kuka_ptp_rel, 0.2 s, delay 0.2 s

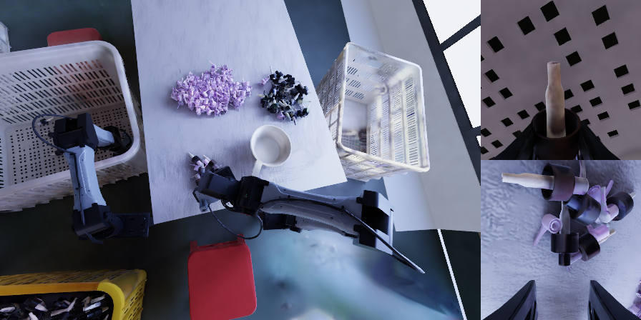R joints 72 81 49 -36 18 -52, 144 -39 501, 41 24 -88, 76 44 47, 37. L joints 20 182 99 -7 1 30, 353 437 49, 1 -1 -100, -17 -99 0, 29. Camera 29 -15 1157, 26 -15 -95, -4 -99 14

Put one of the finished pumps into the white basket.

R: PTP_REL {A1 -0.07, A2 0.10, A3 -0.06, A4 0.14, A5 -0.03, A6 -0.08}
R: GRIP(37.1)
L: PTP_REL {A1 0.05, A2 -0.20, A3 -0.11, A4 0.05, A5 0.00, A6 0.12}
L: GRIP(18.7)
